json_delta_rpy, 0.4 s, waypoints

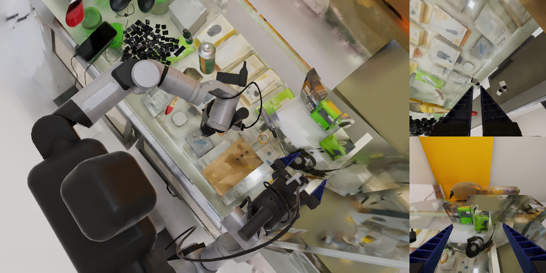R 538 -227 286, 96 13 -24, 13 -99 1, 103. L 388 110 16, -13 14 -98, -74 -67 0, 17. Camera 213 -160 1379, 11 16 -98, 83 -56 0

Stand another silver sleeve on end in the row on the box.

{"left": {"position": {"x": -0.9, "y": 0.2, "z": -4.5}, "rotation": {"roll": 0.0, "pitch": 0.1, "yaw": -0.6}, "grip": 0.00}}
